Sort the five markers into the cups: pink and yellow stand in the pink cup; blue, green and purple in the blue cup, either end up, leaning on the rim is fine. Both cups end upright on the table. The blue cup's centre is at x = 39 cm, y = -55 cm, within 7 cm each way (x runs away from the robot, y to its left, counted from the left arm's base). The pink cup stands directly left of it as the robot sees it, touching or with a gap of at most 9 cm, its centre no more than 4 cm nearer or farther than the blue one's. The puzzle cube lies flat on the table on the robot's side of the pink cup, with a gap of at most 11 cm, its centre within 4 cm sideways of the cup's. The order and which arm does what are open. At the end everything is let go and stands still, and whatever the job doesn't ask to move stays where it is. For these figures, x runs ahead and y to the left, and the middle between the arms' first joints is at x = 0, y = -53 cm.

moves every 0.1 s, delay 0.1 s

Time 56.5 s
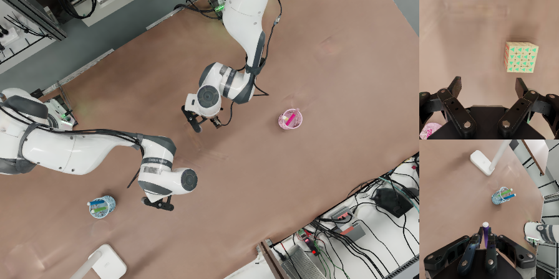C588 R424799213442581487422451539014e362695261 L500811288503600499445503584085e533684385

R436480467473528508490 L569463472502501504460
R437481467473528507490 L572469473502501504468
R437482467472527507490 L575476475502501504482
R437482467472527507490 L576480476501502504494
R437483468473527507490 L577486477501502504500
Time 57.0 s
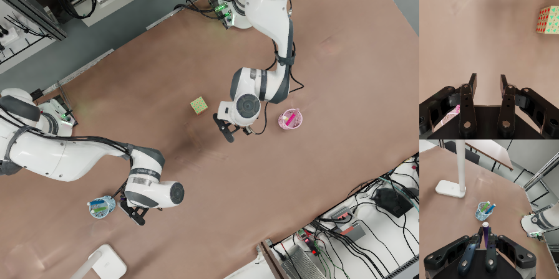C588 R402793201429570487449463578014e357692260 L532798280504600500445503583038e538682389

R437484468473527507490 L578491479501502505500
R439486469475526507490 L579498480501502505500
R442489470476524507490 L580506480501502505500
R449492474479521506490 L580518480501502505500
R456495477482518505490 L579529480501502505500
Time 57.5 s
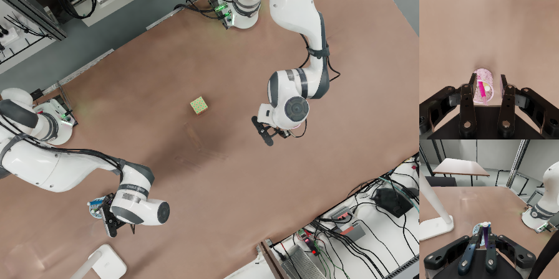C588 R382789191420560494482487597014e355691258 L567794277505600499445503583038e545683387

R467498483486513504490 L571542483501502505500
R475500487488509504490 L564552484501502505500
R484500491492505503490 L546556486500502505500
R489499493494502503490 L532557487499502504500
R492499494496500502490 L517549488499502504500
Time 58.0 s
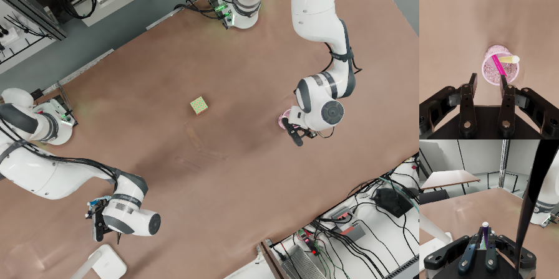C588 R375790188418557498495497600014e354691256 L591807279503600502444500583038e553687380

R493498493496500502490 L508540488499502503500
R493498493497500502490 L503527488498502503500
R493498493497500502490 L502518488498502502500
R494499494497500502490 L502512489498502502500
R496499496 L502511490498502502500
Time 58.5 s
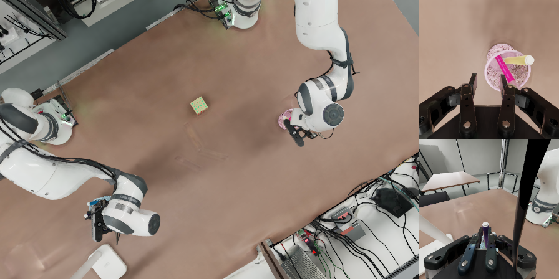C588 R374789187417556497496499600014e354691256 L592815278502600502444500583038e556690376

R499500499 L502511490499502502500
L502511490499502502500
L501511491
L501509491
L500506492
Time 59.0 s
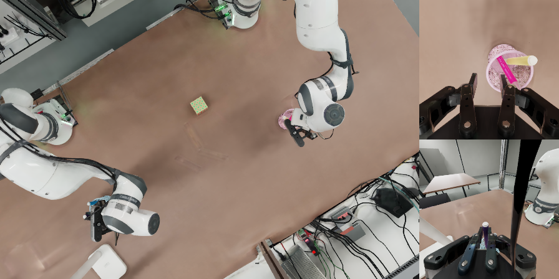C588 R373789187417555496495500600014e354691256 L593817277500600501446500584038e557691375

L500502494
L499499497
L500498500
L500498502
L500498503
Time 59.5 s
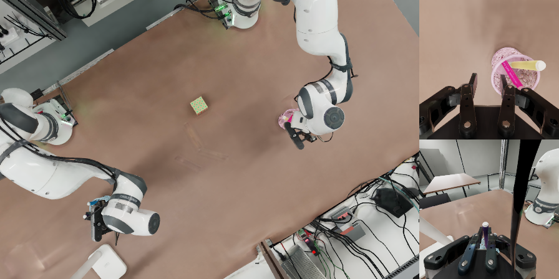C588 R373789186417555496496501600014e354691256 L593818275500600500446500584038e557693373

L499498504
L499498503
L499498503
L499498503
L499498503
L499498503
L499498503
L499498503
L499498502
L499498502
L499499502
L499499502
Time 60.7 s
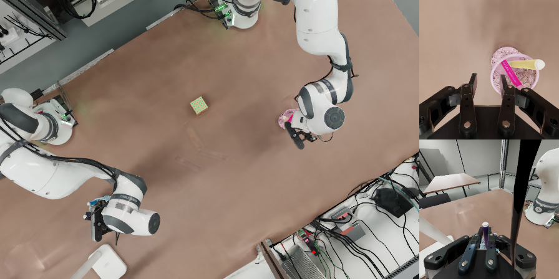C588 R373789186417555496495501600014e354691256 L593817275500600501446499584038e557692373

hold
L499501502
L499501502
L499501502
hold
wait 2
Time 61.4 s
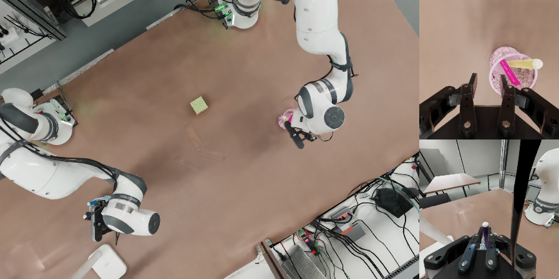C588 R373789186417555496495501600014e354691256 L593817276500600501446499584038e557692373

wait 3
R500508503 L503509498
R500516507501500499490 L505517498
R500530507 L505524498
R500541507 L505530498
R500549508 L504529497
R500553509 L504526496
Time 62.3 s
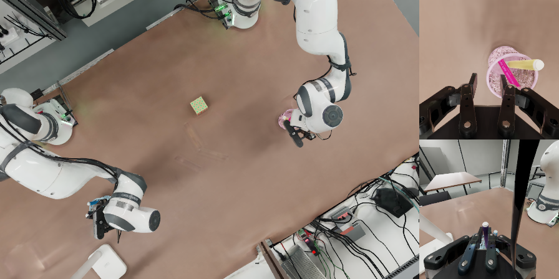C588 R373801186417556493493501600014e358694255 L593823278500600501445499584038e558693373

R500547510 L504519495
R501541511501503499490 L504514494
R501528511502504498490e513510500 L505510494
R502519511502504498490e509506502 L505509494
R502510510502504498490 L505509494
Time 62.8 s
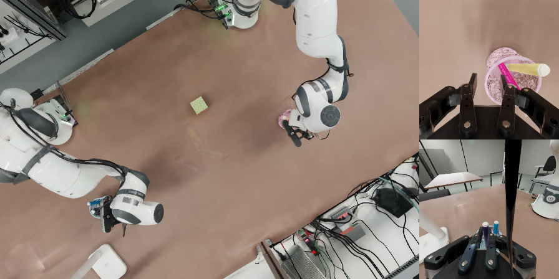C588 R372813186416554492492501600014e363698254 L592825278500600501445499584038e559694371

R502505510501504498490 L505509494
R503503510501504497490 L505508495
R502502509501504497490 L505506495
R502503510502504497518 L504503495500501500462
R502504510502504497518 L504500495500501500462
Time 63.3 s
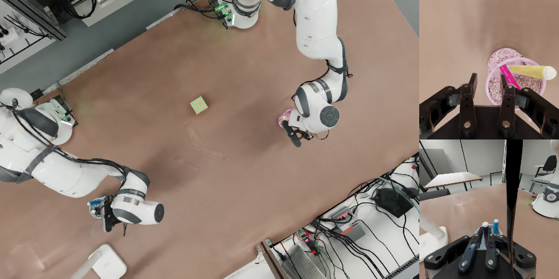C588 R372814187416555493492501600014e364699254 L593827277499600501445499584038e559695370

R501502508501503498518 L503498496500501500463
R501500505501502499508 L501498499500501500477
R501498504 L500498501500501500491
R502497504e503500508 L499498502501501500495
R504492503e502499509 L497492502501500500495
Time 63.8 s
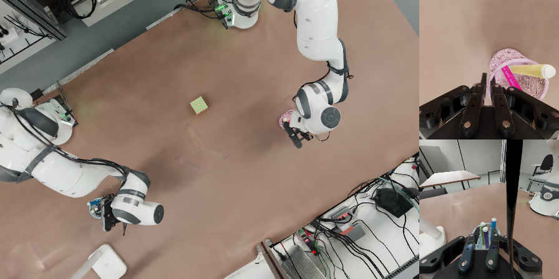C588 R373814188417556495495501600032e364699255 L594827276500600500446500584005e560695370

R505488501 L494486501501500500495
R507484498502498497500 L481477501501499500495
R507479495503497495500 L467470501500497500495
R506474489505494490500 L445466502500494499495
R504471484506490485500 L428465504501490499495
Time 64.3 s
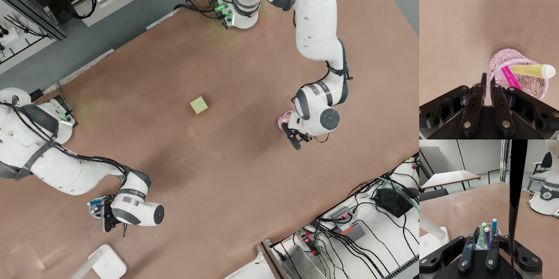C588 R375810187419558494494502600032e361696257 L588823273499600500445500584005e557694371

R499476478507486479494 L412470507501486499495
R493482476507483475494 L405476511501484499495
R487494479506483476495 L404483513501482499495
R485503484505484479500 L406488514501481498495
R487509492504486484500 L409493513501480498495
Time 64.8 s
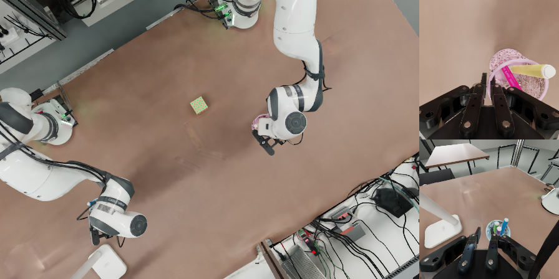C588 R376807176442581487478500598026e348688257 L549816270498600500430499571005e546690373

R491512496503488489500 L411497511501479498495
R494509499502491494500 L417502510500480498495
R496506499501493498500 L422506508500481498495
R496501497500494500500 L436512507500483499495
R497497496500495500500 L447518504499485499495
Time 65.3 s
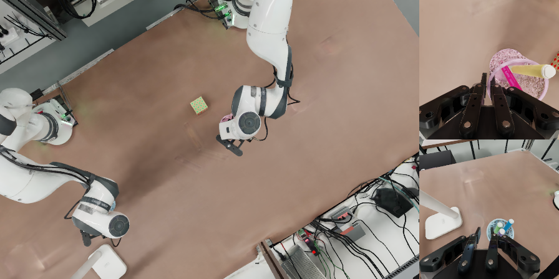C588 R375812177450585486473500596026e342685258 L518817272500600501416499554005e538690372

R497496496500495501500 L466521501499488499495
R496495496500495501500 L479522499499491500495
R496495496500495501500 L490519498499494500495
R496495496500495501500 L497515497499495500495
R497496497500496500500 L498510497498496499495
